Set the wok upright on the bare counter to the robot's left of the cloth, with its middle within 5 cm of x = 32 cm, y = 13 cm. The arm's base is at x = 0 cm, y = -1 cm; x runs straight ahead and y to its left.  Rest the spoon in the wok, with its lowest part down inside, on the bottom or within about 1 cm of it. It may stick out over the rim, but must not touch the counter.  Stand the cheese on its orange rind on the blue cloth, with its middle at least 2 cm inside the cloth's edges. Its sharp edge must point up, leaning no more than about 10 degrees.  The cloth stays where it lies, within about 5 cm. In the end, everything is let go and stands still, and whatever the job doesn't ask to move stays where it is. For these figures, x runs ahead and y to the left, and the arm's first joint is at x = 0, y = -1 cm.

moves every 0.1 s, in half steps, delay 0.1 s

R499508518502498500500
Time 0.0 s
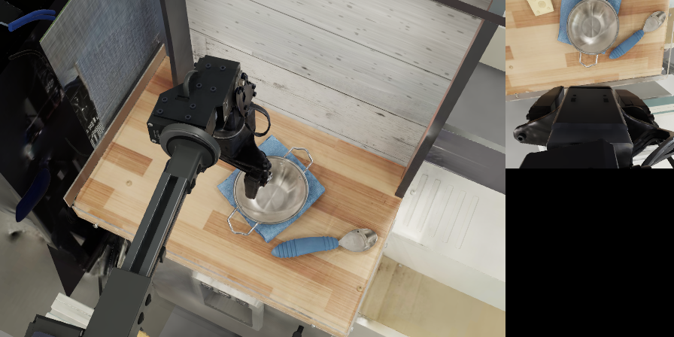C567 R494670320503599487415509551056

R494514538504494502500
R493544568506488502500
R492564592508482502500
R487582599508478504500
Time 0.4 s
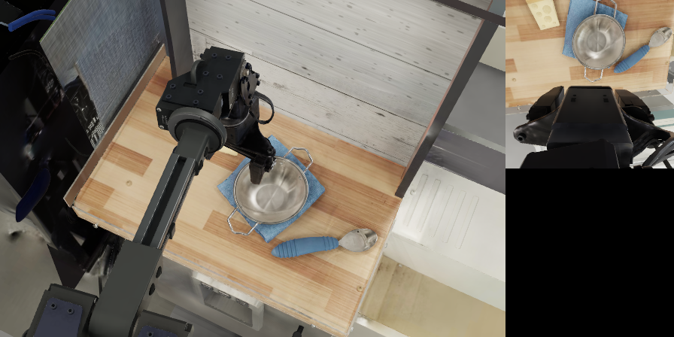C567 R496676328504599489413508548056

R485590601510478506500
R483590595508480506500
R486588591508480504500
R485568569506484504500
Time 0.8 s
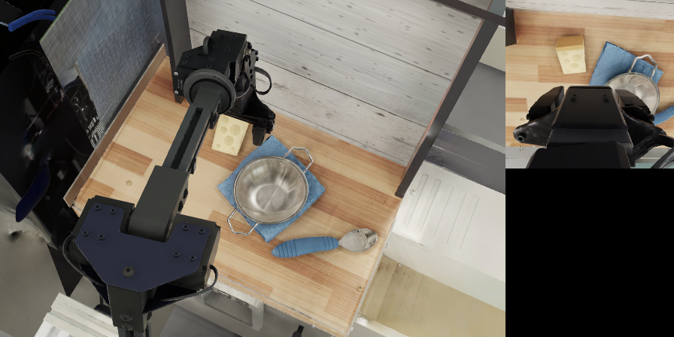C567 R495693346502600496407504535056

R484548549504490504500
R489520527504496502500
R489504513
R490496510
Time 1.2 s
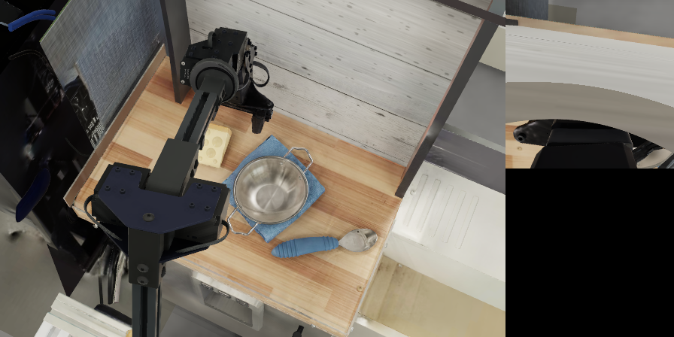C567 R495702353501600497405502530056

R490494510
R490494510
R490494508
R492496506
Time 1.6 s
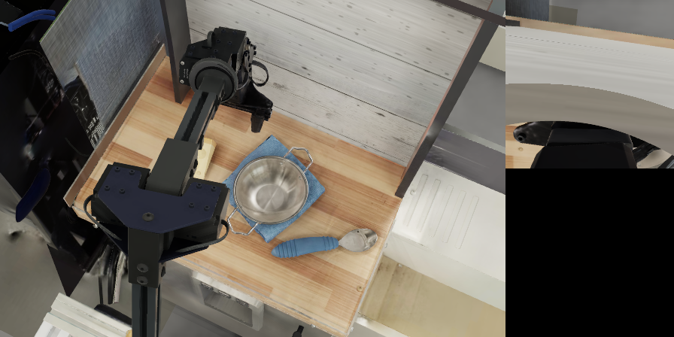C567 R494702354501600497405502530056

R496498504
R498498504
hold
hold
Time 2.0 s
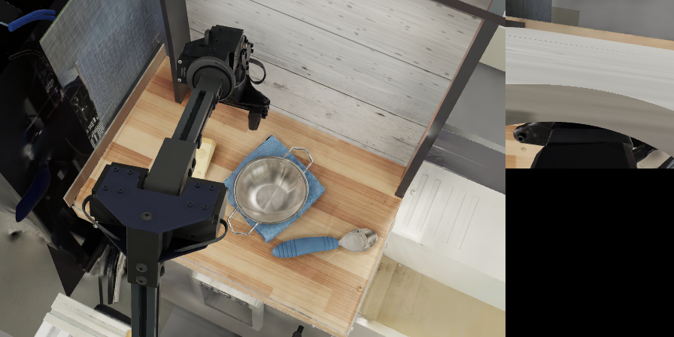C567 R494702355501600498404501530056

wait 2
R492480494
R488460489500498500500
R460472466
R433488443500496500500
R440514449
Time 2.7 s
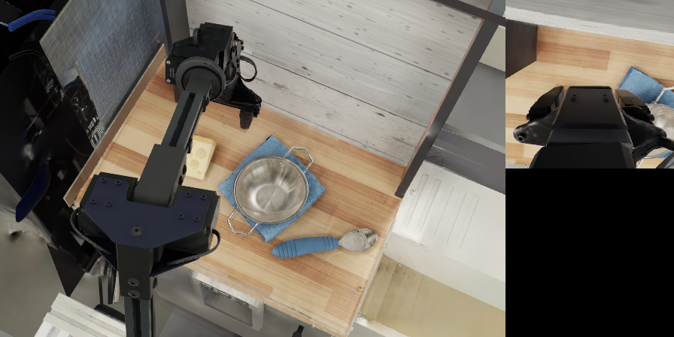C567 R489698351501600499404501529056

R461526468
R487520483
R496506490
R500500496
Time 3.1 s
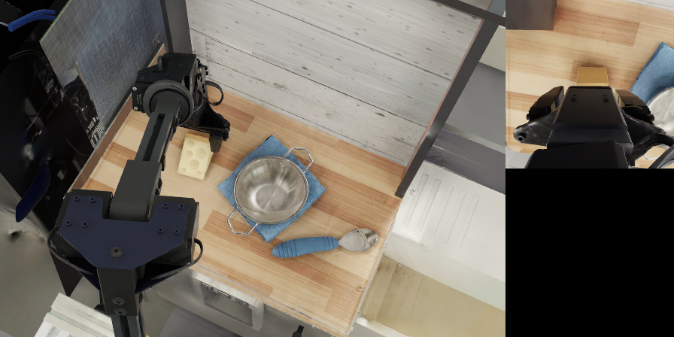C567 R481702346501600498403501525056

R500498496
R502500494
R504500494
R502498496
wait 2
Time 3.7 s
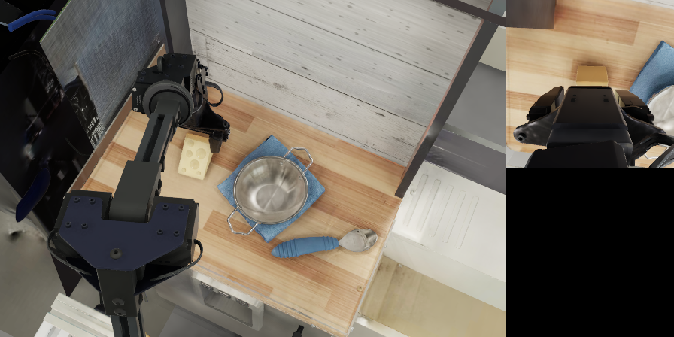C567 R481702346501600498403501526056

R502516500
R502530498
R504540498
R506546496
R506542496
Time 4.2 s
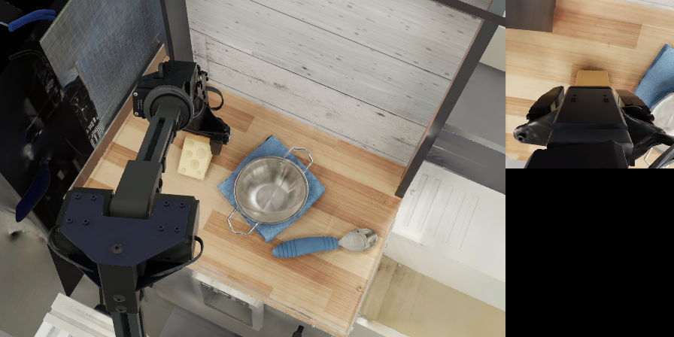C567 R481705346501600501403501526056

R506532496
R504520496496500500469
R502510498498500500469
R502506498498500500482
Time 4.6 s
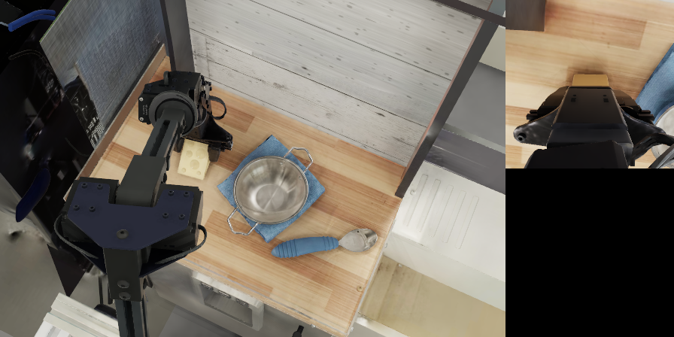C567 R482710346501600500404501526040

R502508496498500500490
R502506498498498500491
R502506498498498500491
R502484500
R502464500
R500448504
R500442508
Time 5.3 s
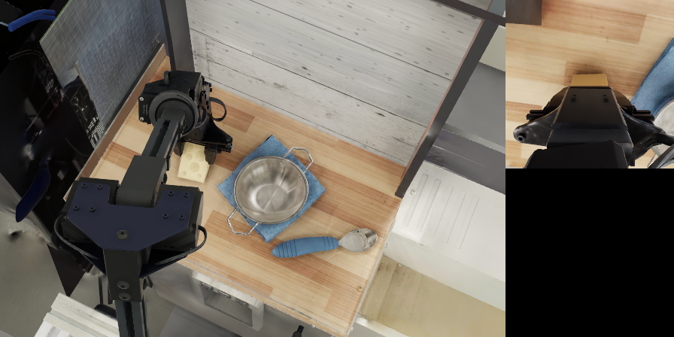C567 R482709345500600496404501527035

R502458510
R502478508
R502488506
R500488506
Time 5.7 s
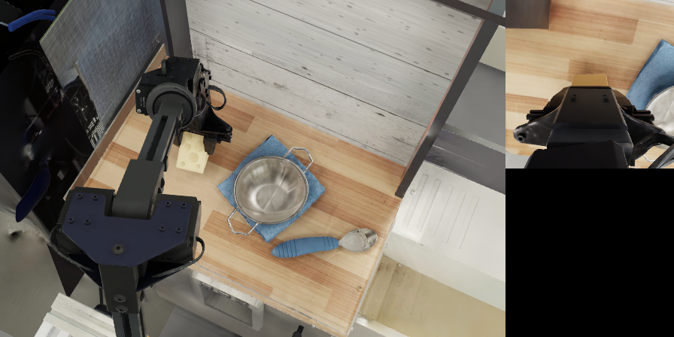C567 R482703345500600498404501527035

R500490504
R500490504
R500490504
R500494502
hold
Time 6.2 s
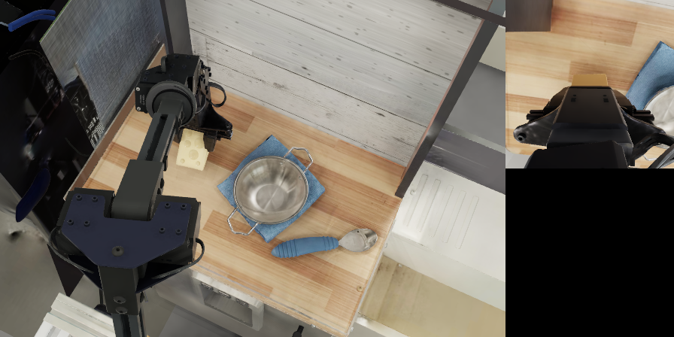C567 R482702346500600498404501527035

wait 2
R495494484500510500490
R494490466500518500490
R487498429500534500490
R483508403500548500490
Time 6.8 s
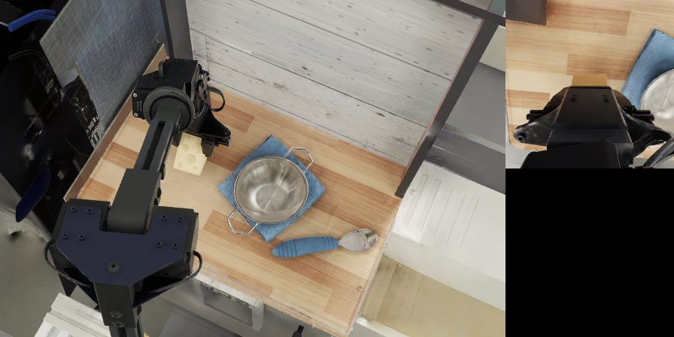C567 R482701341500600498407501537035

R482520409500542500490
R483528429502534500490
R488538457500520500490
R495540480500508500490
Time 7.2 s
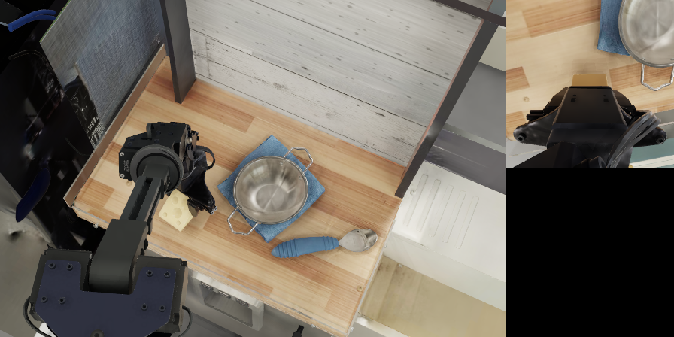C567 R479705325501600498422502562035

R496536492
R496532490
R496522492496502500519
R496512494498500500519
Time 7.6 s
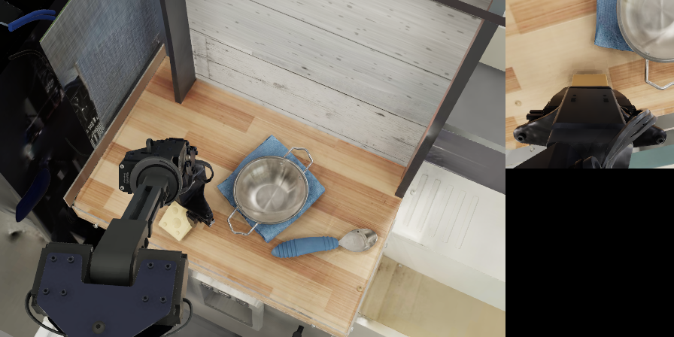C567 R479709324501600500423501564038

R498508496498500500512
R498508496
R498508496
R498508494
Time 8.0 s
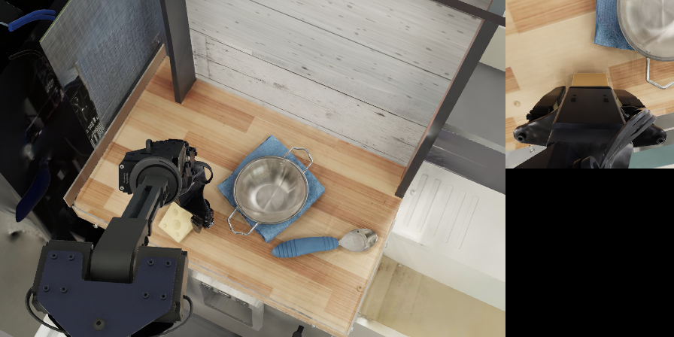C567 R479709324501600499423501564052

R498506498
R498504498
hold
hold
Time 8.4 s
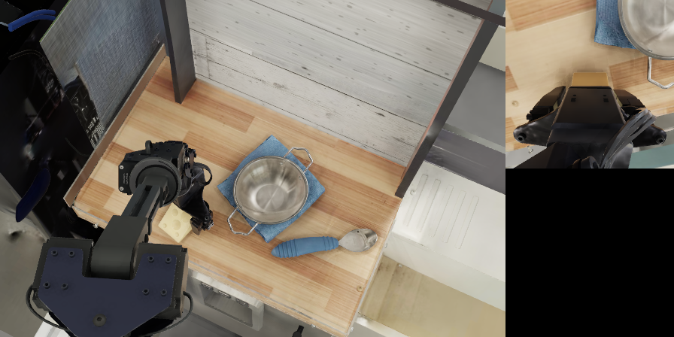C567 R479710324501600499423501564052

hold
R502482500
R502464502
R508440504502498500500
R512420511
R551434515513494511492
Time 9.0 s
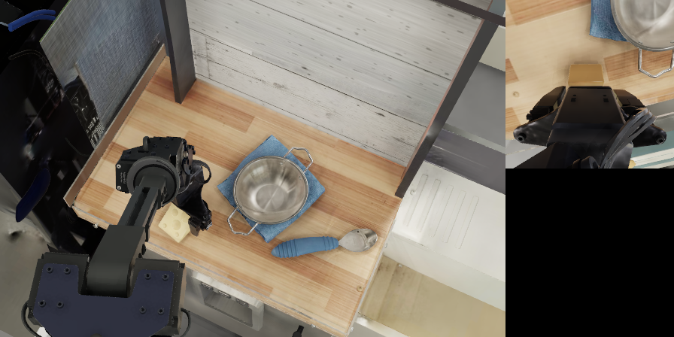C567 R479704322500600496423503564052

R590458508517486519492
R622476502517496521486
R632482500517496521490
R632494498515496523486
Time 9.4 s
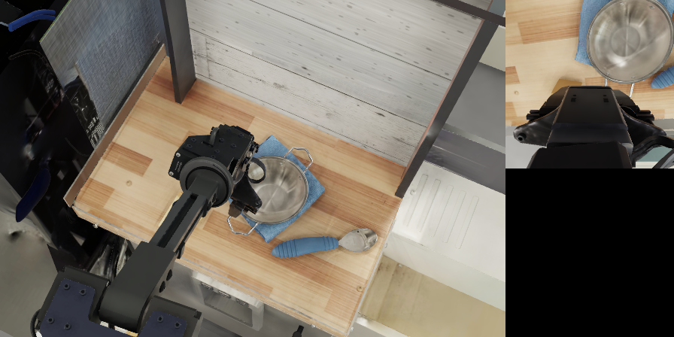C567 R497696325486599508415484550036

R630508496513496523490
R598518497509498516495
R568522495507500512500
R530512495504500508500
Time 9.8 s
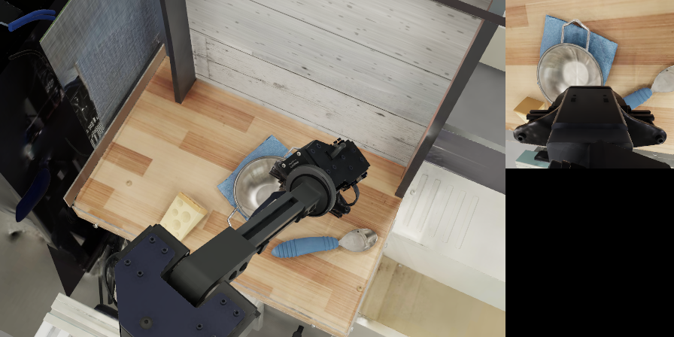C567 R515699324474596513416471545027

R514500501
R504494502
R504494502
R504494502
R504494502
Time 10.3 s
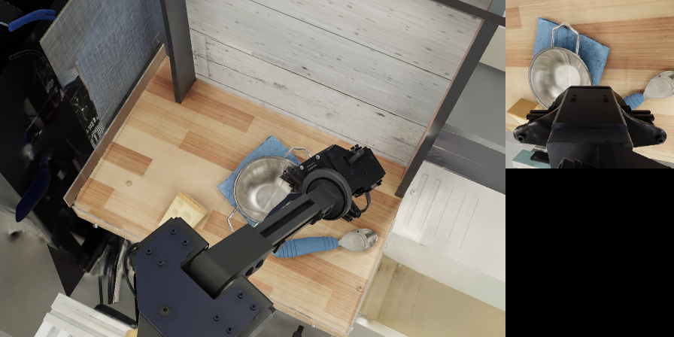C567 R516700324472595513416469545027

R504496502
hold
hold
hold
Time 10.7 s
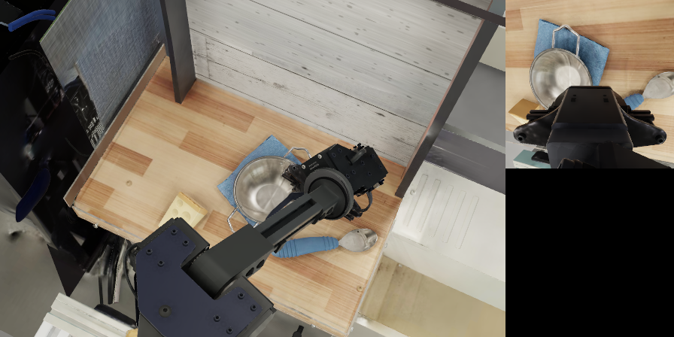C567 R517699324472595514416469545027

R498514502
R494528500500504500500
R490538500
R488542499498504500500
R488536497
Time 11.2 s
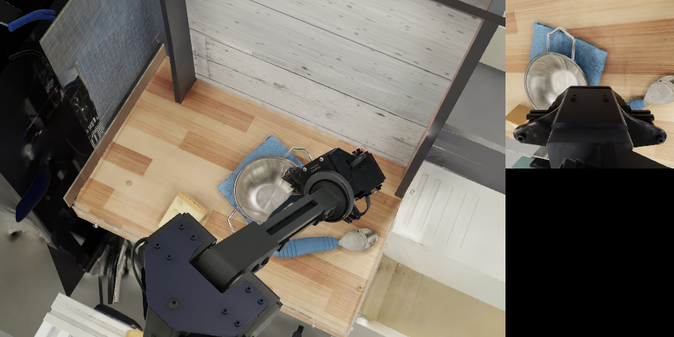C567 R517703325472595516417468547027

R488528497
R492516498500500500473
R494508498500500500473
R494504500500500500487
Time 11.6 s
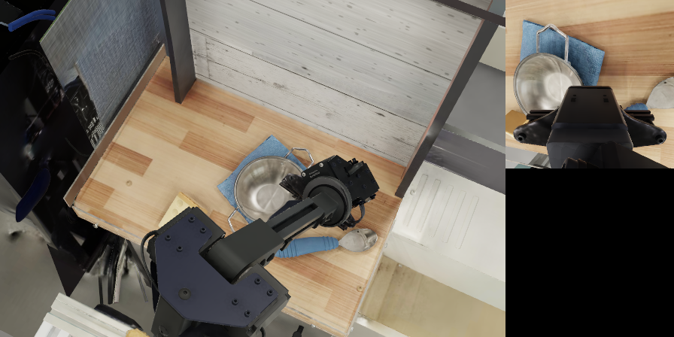C567 R516707324472595516418468548009

R496504498
R496504498
R496504498
R498486498
R502464498
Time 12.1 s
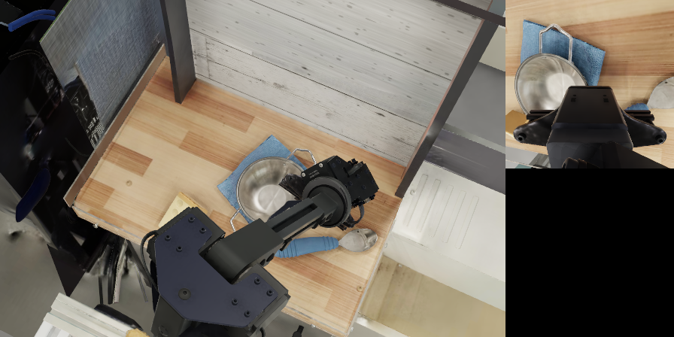C567 R516707324472595516419468548005

R504452498
R508442500
R510460502
R508478502
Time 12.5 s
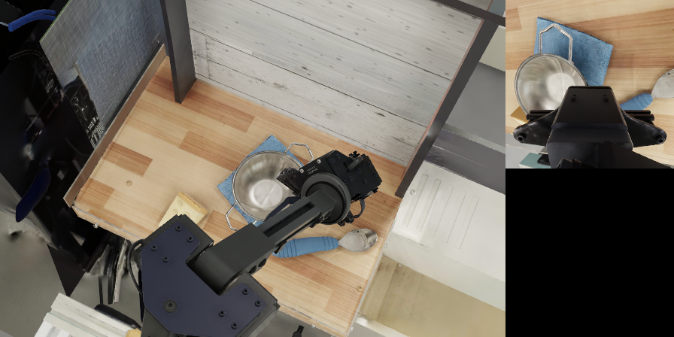C567 R515702324469594516419466548005

R506488500
R506490500
R506490500
R506488500
R504490502
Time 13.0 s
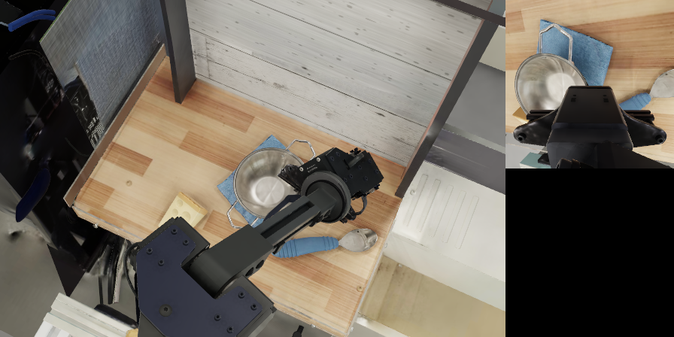C567 R515700325470594516419466548005

R502496500
hold
hold
R484496507500504500496
R467490514500508500496
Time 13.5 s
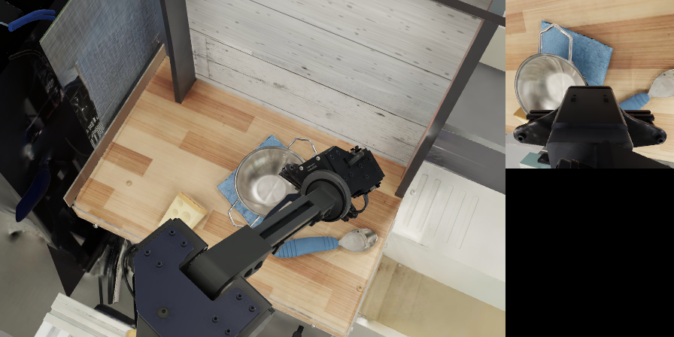C567 R516699325471594516419467549005

R433494529500516500496
R400504541500522500496
R384516548500520500496
R379520550502520500496
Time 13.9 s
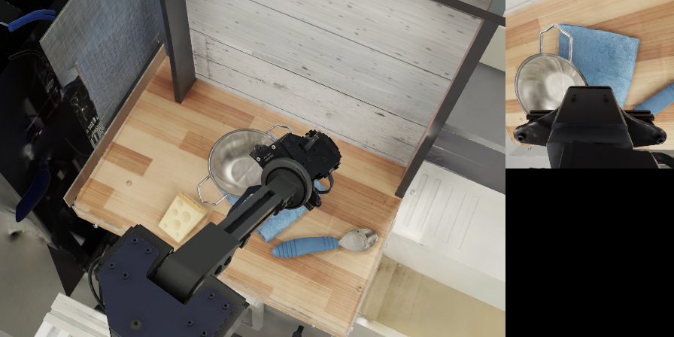C567 R504699330476595518427470562005

R398528539502516502496
R417532528502510502496
R449538516500506502496
R472544503
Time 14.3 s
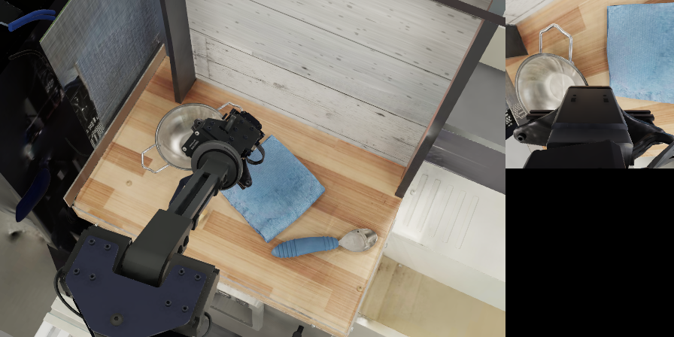C567 R488702339480595524435468569005

R486542497
R492534496
R494520496498502502523
R494514496498502502523
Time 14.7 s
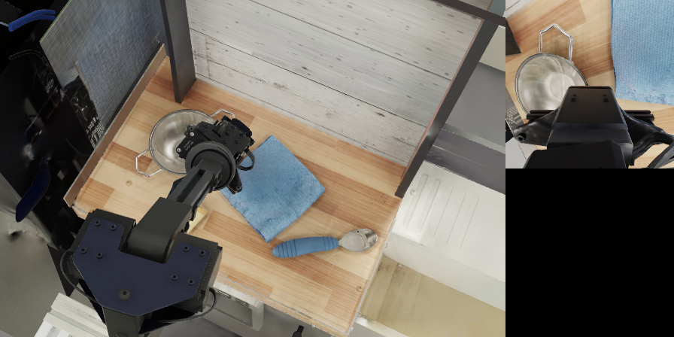C567 R486707339479595524436469570007

R496510496500502502516
R496510496
R496510496
R496510496
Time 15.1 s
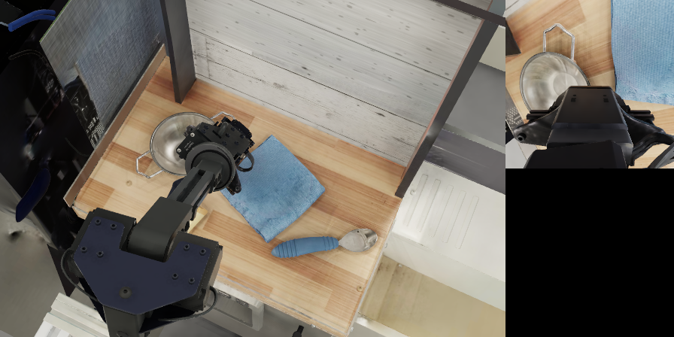C567 R485708339479595524437468571026

R498508496
R498504498
hold
hold
